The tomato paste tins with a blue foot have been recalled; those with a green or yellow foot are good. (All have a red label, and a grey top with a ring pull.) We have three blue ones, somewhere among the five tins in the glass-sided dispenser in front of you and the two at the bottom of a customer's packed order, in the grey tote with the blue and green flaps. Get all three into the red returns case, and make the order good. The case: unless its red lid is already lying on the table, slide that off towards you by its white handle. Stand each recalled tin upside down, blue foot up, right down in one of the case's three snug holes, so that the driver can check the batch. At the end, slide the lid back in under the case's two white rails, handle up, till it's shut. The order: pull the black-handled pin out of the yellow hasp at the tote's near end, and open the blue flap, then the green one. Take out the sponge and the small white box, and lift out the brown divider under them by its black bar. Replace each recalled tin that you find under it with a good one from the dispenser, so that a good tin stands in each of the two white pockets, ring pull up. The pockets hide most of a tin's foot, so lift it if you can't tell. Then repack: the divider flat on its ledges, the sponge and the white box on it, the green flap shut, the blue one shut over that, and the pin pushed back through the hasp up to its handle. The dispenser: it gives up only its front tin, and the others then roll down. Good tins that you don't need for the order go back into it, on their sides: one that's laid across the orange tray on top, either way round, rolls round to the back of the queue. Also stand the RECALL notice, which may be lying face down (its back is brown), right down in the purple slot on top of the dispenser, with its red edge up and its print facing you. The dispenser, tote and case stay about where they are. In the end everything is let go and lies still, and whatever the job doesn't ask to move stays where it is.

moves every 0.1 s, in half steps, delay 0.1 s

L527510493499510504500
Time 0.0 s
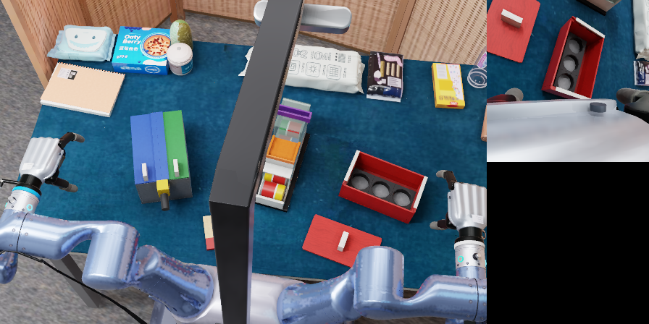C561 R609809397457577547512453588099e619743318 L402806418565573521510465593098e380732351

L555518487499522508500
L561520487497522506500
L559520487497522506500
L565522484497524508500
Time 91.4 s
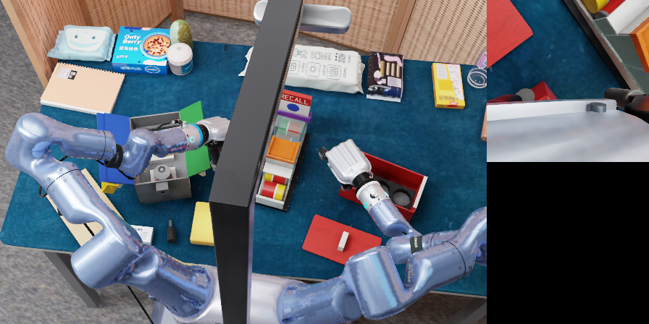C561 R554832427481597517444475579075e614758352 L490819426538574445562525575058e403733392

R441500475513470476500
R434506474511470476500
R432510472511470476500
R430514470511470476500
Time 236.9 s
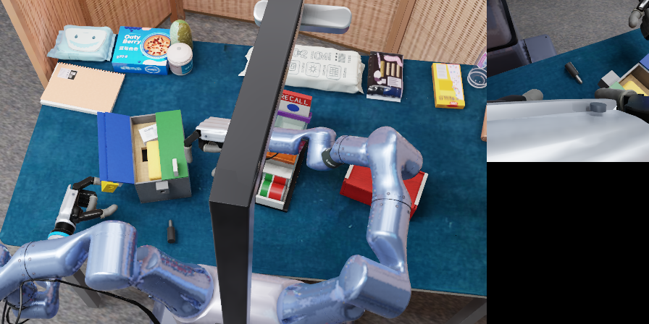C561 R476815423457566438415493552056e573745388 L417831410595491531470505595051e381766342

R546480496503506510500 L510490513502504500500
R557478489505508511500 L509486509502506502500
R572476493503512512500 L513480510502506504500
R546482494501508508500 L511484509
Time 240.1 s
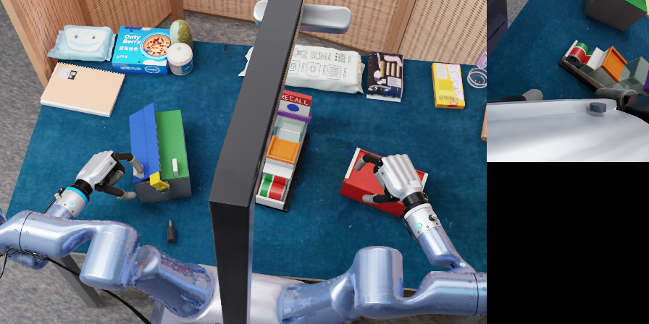C561 R569806406431570516480460589056e620743321 L433825416587548488519490598051e379744357

R551504488503516496500e496500466 L504504503504508514500
R563504486503520494500 L507506505506510517500
R574504483503524492500 L509506505506512519500
R551500490503516494500 L504504503504508514500
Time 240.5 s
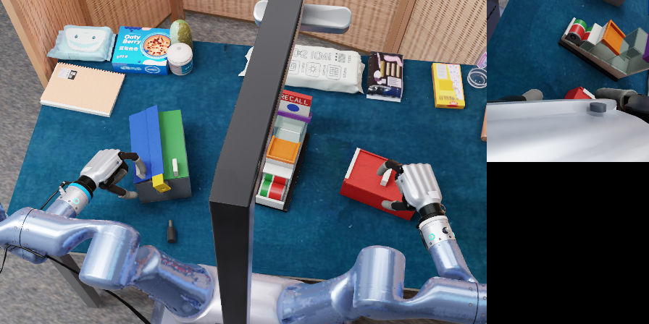C561 R581807403437573526490459590056e619743314 L434826417580558485527489596051e380742359

R553502489503516494500 L504504503506508513500
R563502486505520491500 L504506503508510517500
R574504483505524491500 L507508505506512517500
R551502488503516496500 L504504503503508512500
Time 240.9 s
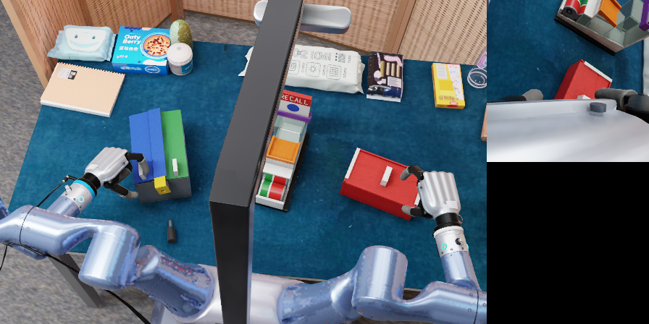C561 R593808400445575536499457590056e617743309 L435827417572567482535487593051e380741360

R551502490503516494500 L502506504506508513500
R559502487503520492500 L502508504508510517500
R565502486503522494500 L505508505508510515500
R553502487503516496500 L504506503506508513500
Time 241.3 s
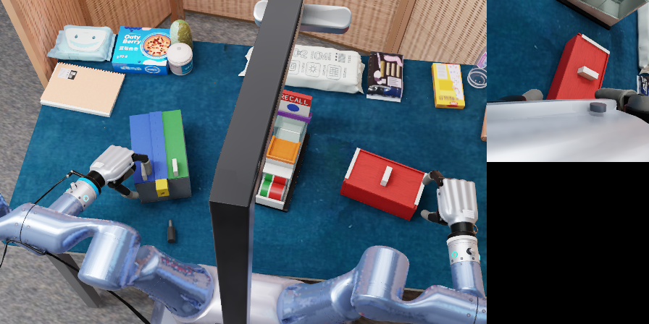C561 R604809398454577544508455589056e616744306 L436828417563575481542487590051e381741361

R530500494501508496500 L506510503508512517500
R510500499 L511512505511514521500
R500498500 L511496505508510513500
L508480503
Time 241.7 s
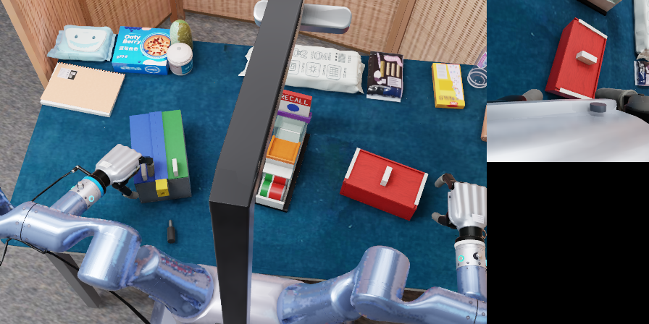C561 R609809397457577547512454588056e616745304 L437831418551584482551488585051e381740362

L502478504
L504482501
L504484501
L502484502
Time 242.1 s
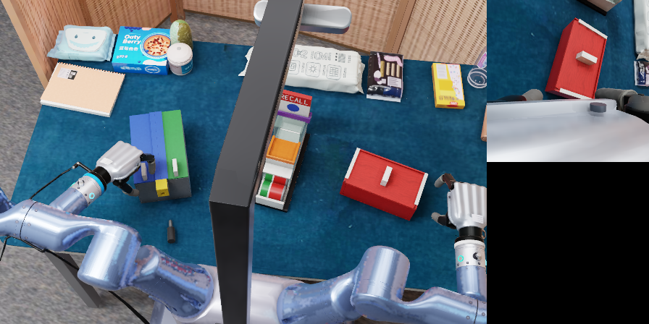C561 R609809397457578547512454588057e616745304 L437827418550585482552488585051e382737362

L502484502
L504484501
L504490501
L502496502
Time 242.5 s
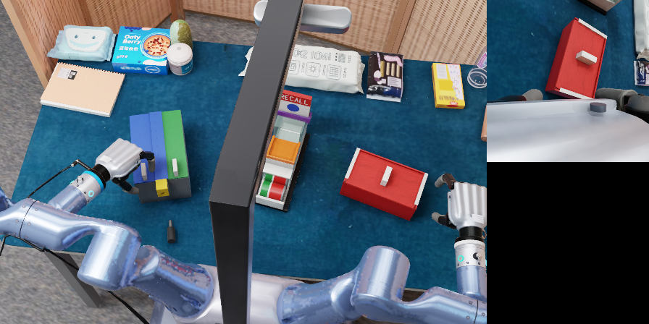C561 R609809397458578547512454588057e616745304 L437824418550584482552488585051e382734362

hold
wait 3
L512506480505512505491
L525514457509526511491
L529520442510530513500
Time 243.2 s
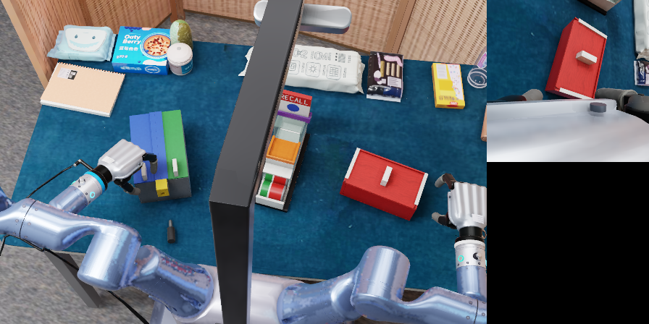C561 R609809397458578547512454588057e616745304 L440825416547586481558487581046e382735362

L523520445510530513500
L524524449510530513500
L523530455512530513500
L521536461510530513500
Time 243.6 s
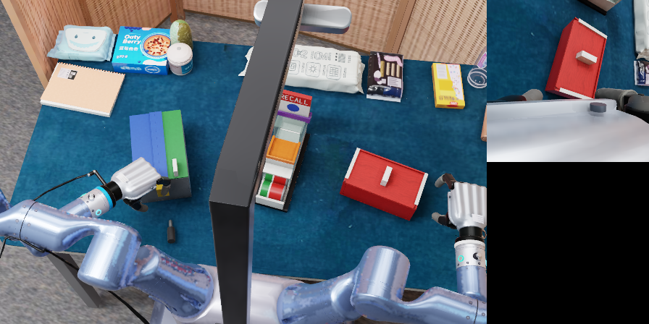C561 R609809397458578547512454588057e616745304 L445829405533592479575487565044e382737362

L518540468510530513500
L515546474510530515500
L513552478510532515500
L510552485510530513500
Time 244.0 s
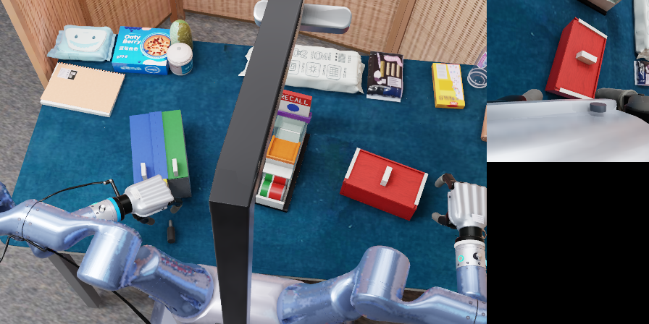C561 R609809397458578547512454588057e616745304 L449837398520596480589491546044e382743365

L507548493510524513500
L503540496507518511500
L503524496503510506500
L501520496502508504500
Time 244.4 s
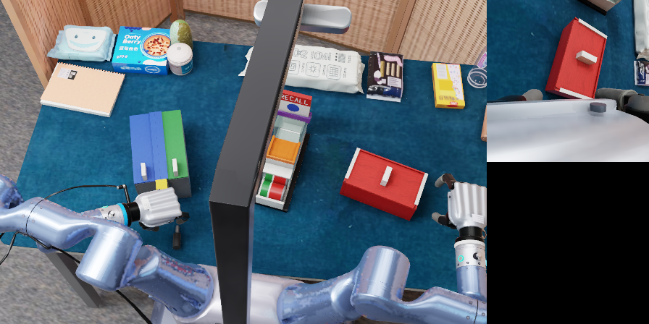C561 R609809397458578547512454588057e616745304 L451845397510598483595495531044e384748370

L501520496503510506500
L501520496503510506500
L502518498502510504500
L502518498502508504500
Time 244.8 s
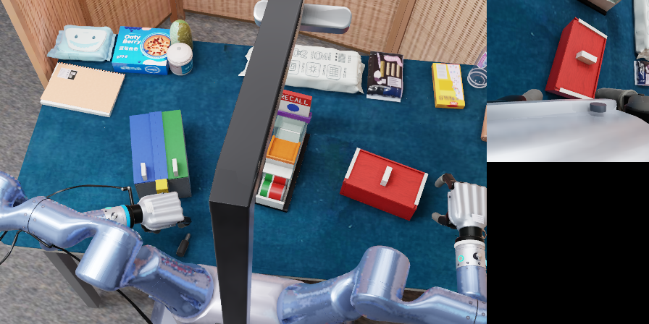C561 R609809397458578547512454588057e616745304 L452849396506599485597498525044e384751372

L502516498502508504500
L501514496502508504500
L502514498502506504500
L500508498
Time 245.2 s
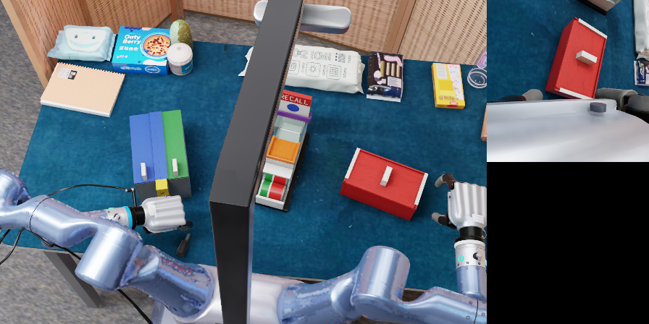C561 R609809397458578547512454588057e616745304 L453851396504599486598499520044e385752373

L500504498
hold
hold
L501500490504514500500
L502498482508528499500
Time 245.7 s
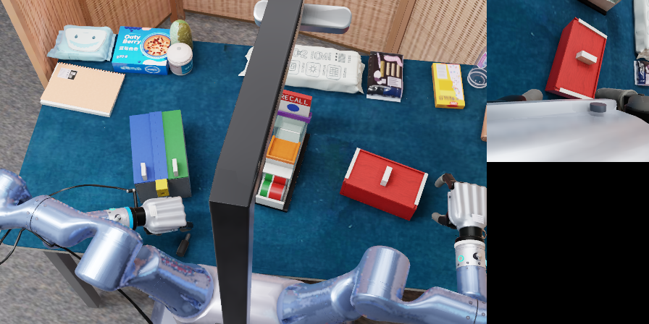C561 R609809397458578547512454588057e616745304 L453852396503599487598500518044e386753374

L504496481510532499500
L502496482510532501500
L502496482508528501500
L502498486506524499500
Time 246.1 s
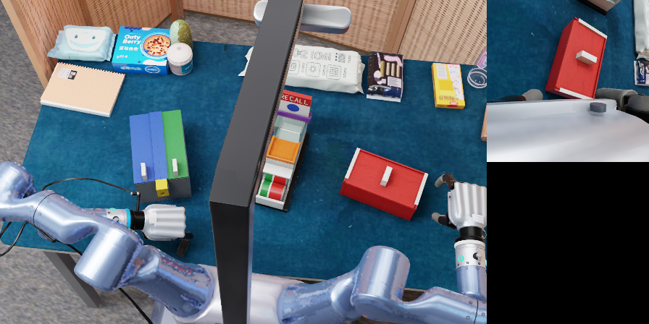C561 R609809397458578547512454588057e616745304 L453851392500600493600499496044e388752378

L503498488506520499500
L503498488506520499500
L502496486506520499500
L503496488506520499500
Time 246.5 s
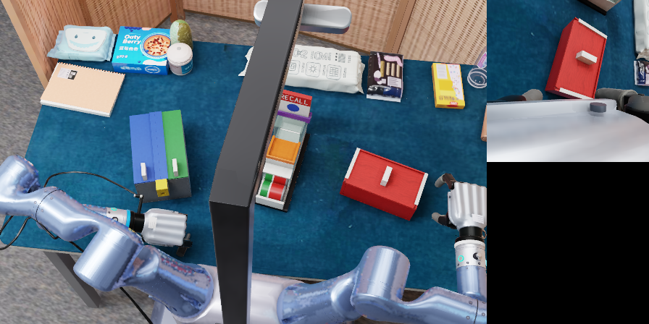C561 R609809397458578547512454588057e616745304 L454851389500600498598500481044e390752381

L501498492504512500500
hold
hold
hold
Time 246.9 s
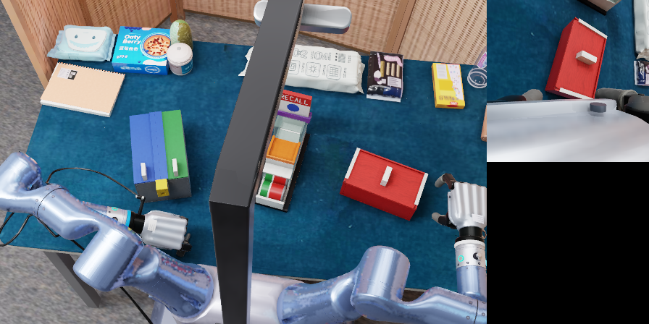C561 R609809397458578547512454588057e616745304 L454850388500600500597500474044e391753382

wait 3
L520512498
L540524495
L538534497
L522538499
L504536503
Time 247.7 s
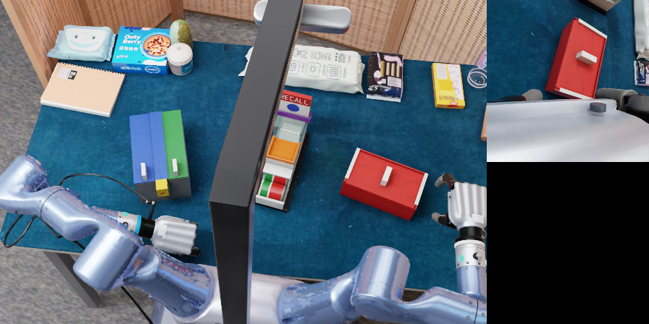C561 R609809397458578547512454588057e616745304 L460856386501600500596499473044e393757383

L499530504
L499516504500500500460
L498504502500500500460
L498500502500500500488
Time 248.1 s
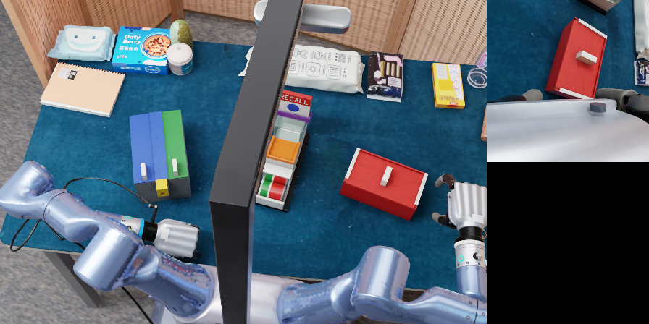C561 R609809397458578547512454588057e616745304 L460860387500600500596500473017e394762383

L500500500500500500487
L500500500500500500487
L500488500
L500478500
L502464500
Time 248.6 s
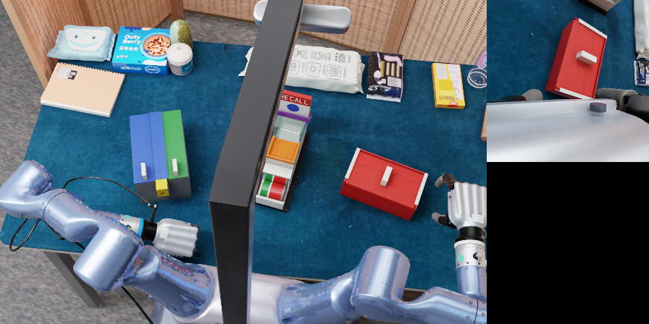C561 R609809397458578547512454588057e616745304 L460859387500600500596500473018e393761383

L502454500
L504468501
L504488501
hold
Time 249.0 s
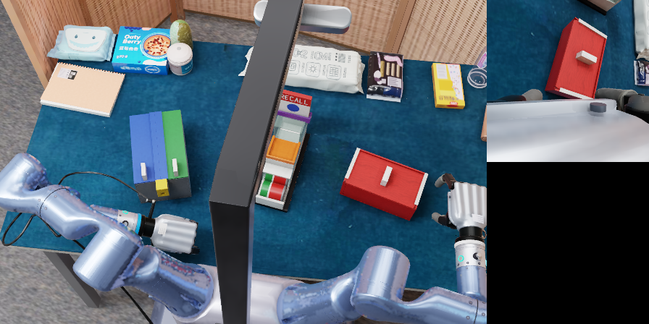C561 R609809397458578547512454588057e616745304 L460853387500600500596500473018e392755383

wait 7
L492488515508488501490
L481476528518476500490
L477470527518470498490
L479470525518470498490
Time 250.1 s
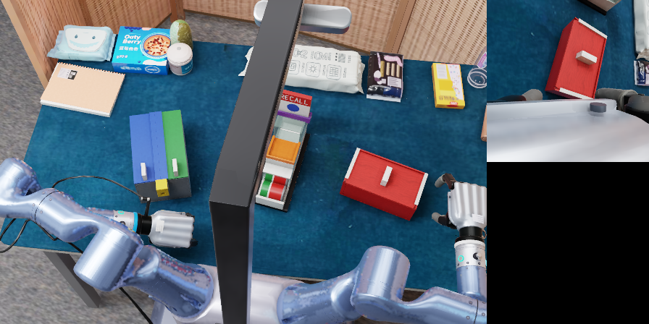C561 R609809397458578547512454588057e616745304 L458850391500600509599502484018e388752378

L479470529518470498490
L479470529518470498490
L477468529518470498490
L477468529518470498490
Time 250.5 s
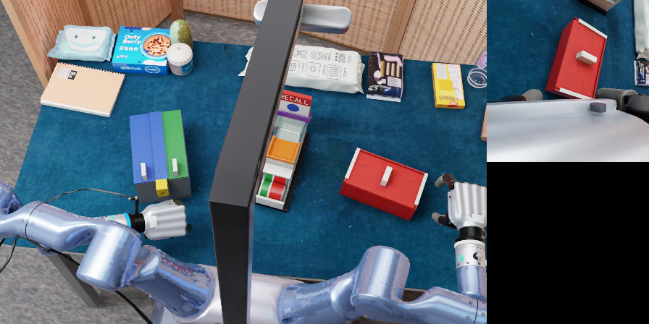C561 R609809397458578547512454588057e616745304 L453844398497597523600502505018e382750366

L488482516510482497490
L498494502502494498490
hold
hold
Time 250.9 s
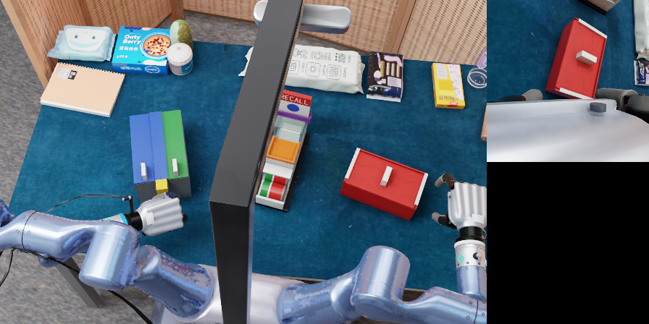C561 R609809397458578547512454588057e616745304 L451840401496596528599500515018e380750360

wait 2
L499502508
L496502519
L495500523
L497500523
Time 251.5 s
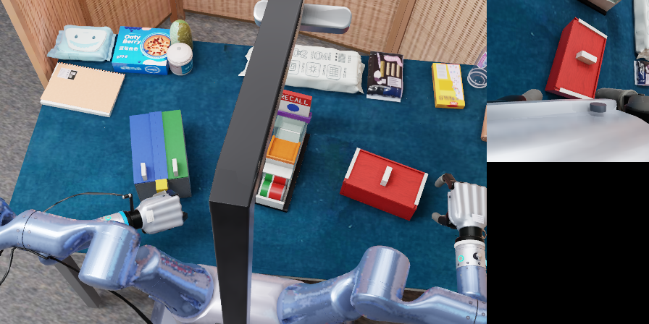C561 R609809397458578547512454588057e616745304 L450841402496596528599500515018e380750361

L497500523
L497500523
L496498519
L496498517
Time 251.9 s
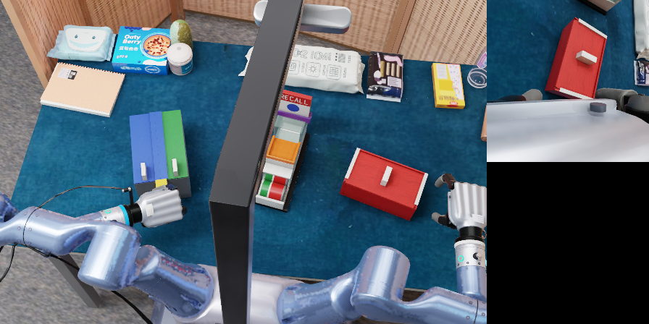C561 R609809397458578547512454588057e616745304 L450841406496596528599500515018e381750363

L498500516
L496498519
L498498516
L497498512
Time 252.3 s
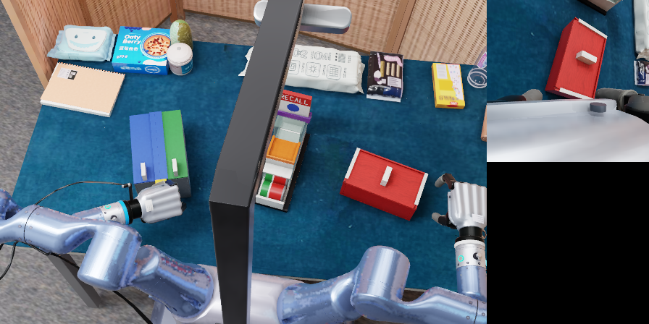C561 R609809397458578547512454588057e616745304 L449841409496596528599500515018e381750364

L497500510
L497500508
L499498506
L499498506
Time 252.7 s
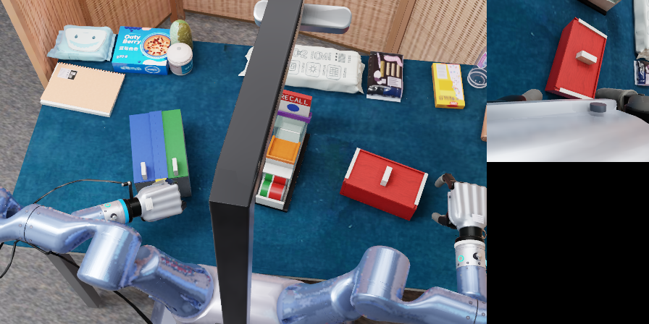C561 R609809397458578547512454588057e616745304 L449841410496596528599500515018e382750365

L499498506
L499498504
L499498504
L499498504
L499500504
L499500504
L499498504
L499498504
L499500504
L497500506
L497498508
L497498508500500500527
L497500506500500500527
L499500504502500500517
L500500500500500500505
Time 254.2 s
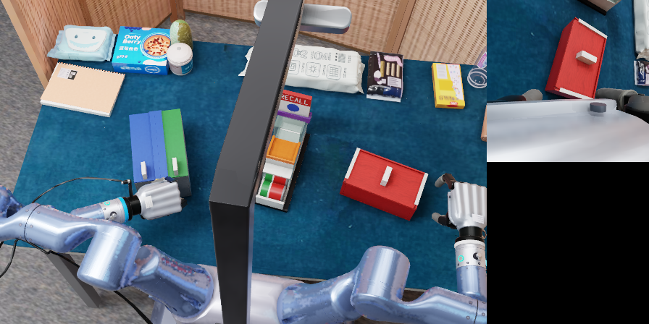C561 R609809397458578547512454588057e616745304 L449840411496596528599500515032e382750365

hold
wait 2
L501486494
L501470488
L504460485
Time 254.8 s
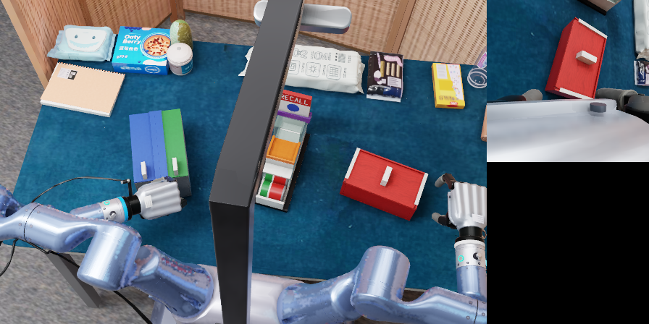C561 R609809397458578547512454588057e616745304 L449839410496596528599500515033e382748365

L504460483
L503476490
L501494496
hold
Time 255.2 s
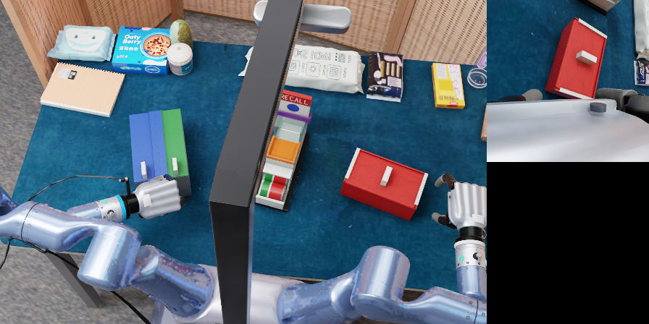C561 R609809397458578547512454588057e616745304 L449833408496596528599500515033e381742363

hold
L480490502495488489527
L463478507491476479527
L449474510489470475516
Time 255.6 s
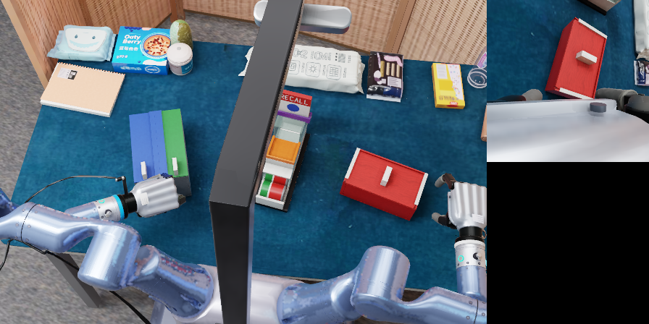C561 R609809397458578547512454588057e616745304 L448831408500597525598495521050e381742362

L449476508489472475505
L447476509489472475500
L449476508489472475500
L449476508489472475500
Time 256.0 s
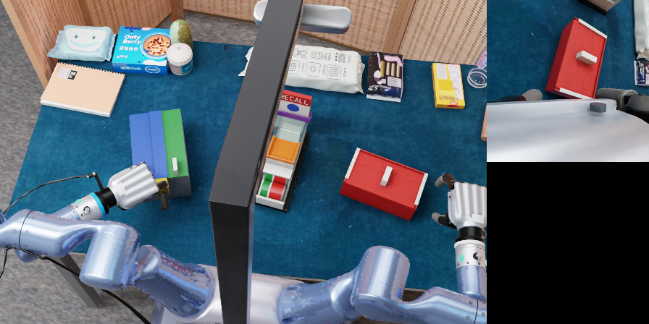C561 R609809397458578547512454588057e616745304 L438825410514597518589479541056e379742357

L449476508489472475500
L453478508491474479500
L460480505492478483500
L468484504494482485500
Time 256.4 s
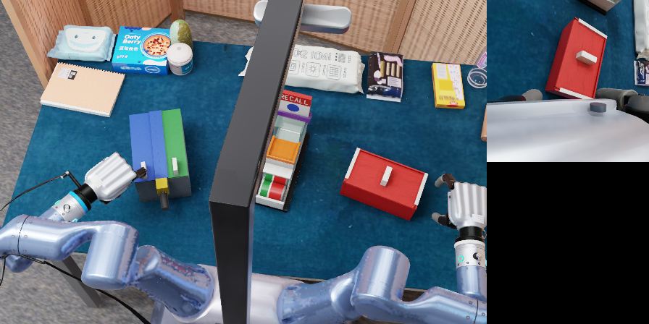C561 R609809397458578547512454588057e616745304 L429821412528595514575469559056e379742352

L480492502497490490500
L486494502497492492500
L484492502497492492500
L484492502497492492500
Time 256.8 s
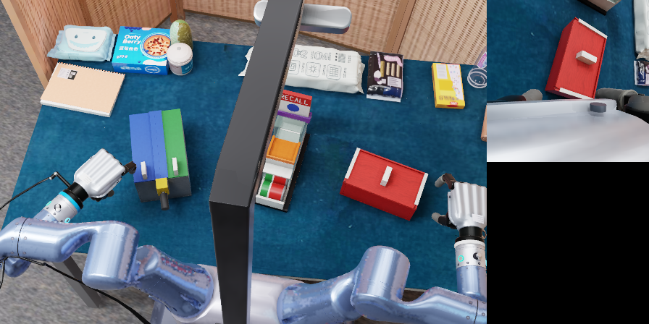C561 R609809397458578547512454588057e616745304 L425818413534593514567466566056e379742351

L484494502497492494500
L486494502497492494500
L486492502497494494500
L488492501497494492500
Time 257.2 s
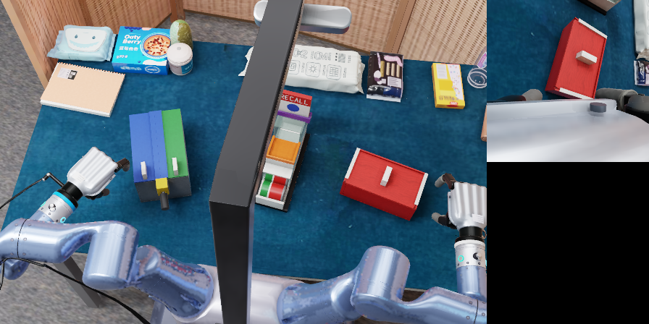C561 R609809397458578547512454588058e616745304 L422817413538592514561464570056e378741350

L490496501498496496500
L496500500
hold
hold
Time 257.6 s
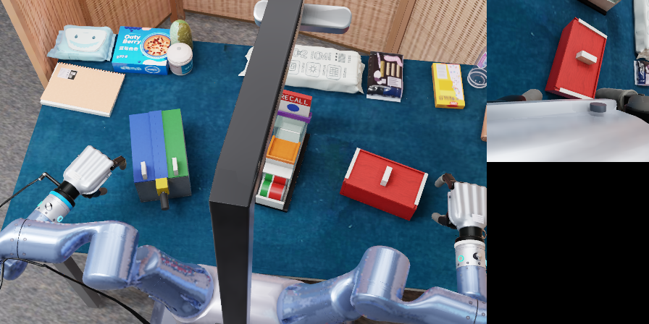C561 R609809397458578547512454588058e616745304 L421816414540591513559464572056e378741349

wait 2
L513514476502508504500
L524526453507514507500
L529536440505518507500
L515524462502510504500
L518526466504512503500
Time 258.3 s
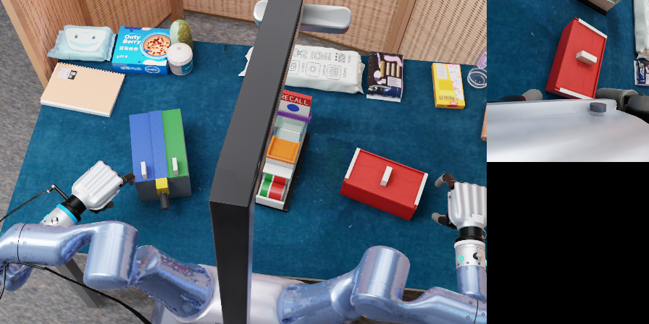C561 R609809397458578547512454588058e616745304 L426821406537592513567464565056e378745347

L529534456507516507500
L532540450505518507500
L534546462505518507500
L535550474507518507500
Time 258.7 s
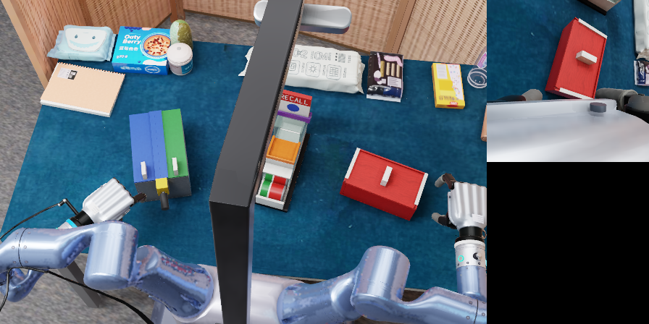C561 R609809397458578547512454588058e616745304 L432828398534593513575464555056e378752347

L532548482507518505500
L523540493505514505500
L519532504504510503500
L517528504502508504500
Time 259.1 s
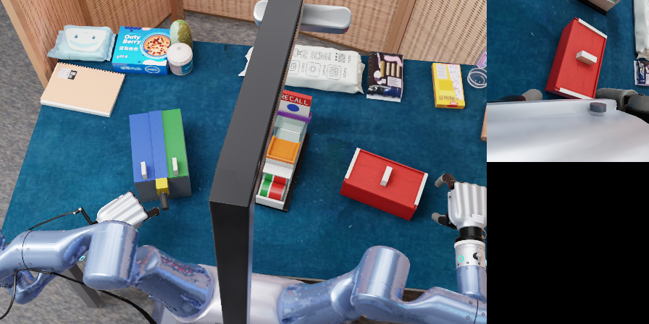C561 R609809397458578547512454588058e616745304 L438836395533594514582465545056e379760348

L515524504502506504500
L511518505502506502500
L508514503
L506512503502504502500
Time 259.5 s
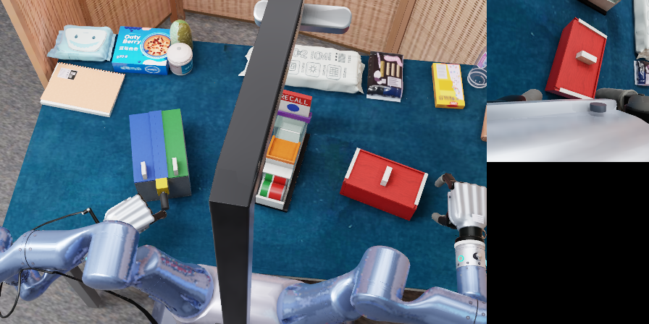C561 R609809397458578547512454588058e616745304 L440840396532594513584466542057e381764350

L508510503
L508512503502504502500
L508512503
L504508501
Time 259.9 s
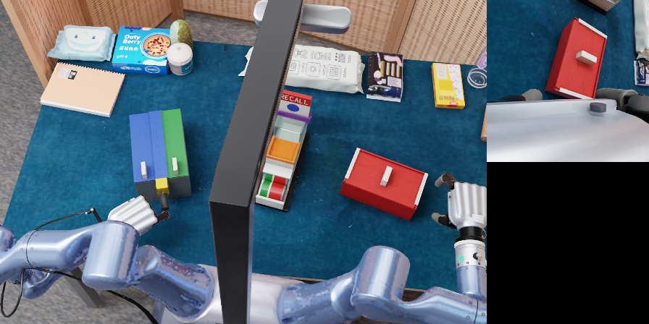C561 R609809397458578547512454588058e616745304 L442842396531594514585466540057e381766351

hold
hold
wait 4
L499500506
L497500512
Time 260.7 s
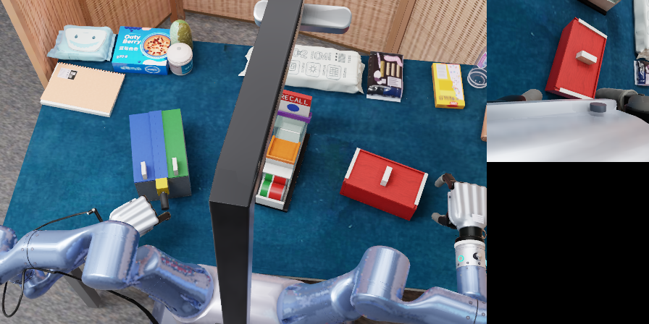C561 R609809397458578547512454588058e616745304 L442843397531594514586466539057e382767352

L498500516
L497500512
L497500512
L498500514
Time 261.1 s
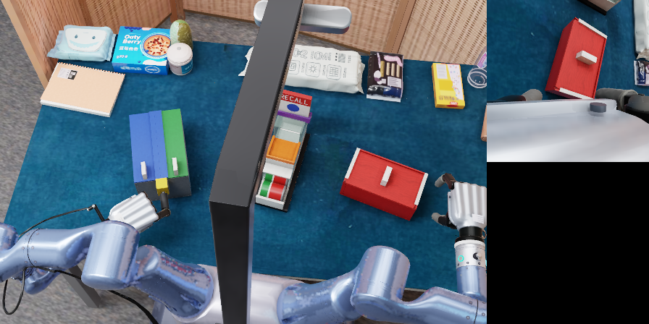C561 R609809397458578547512454588058e616745304 L442843399531594514586466539057e382767353

L498500514
L497502506
L497502504
L497502504
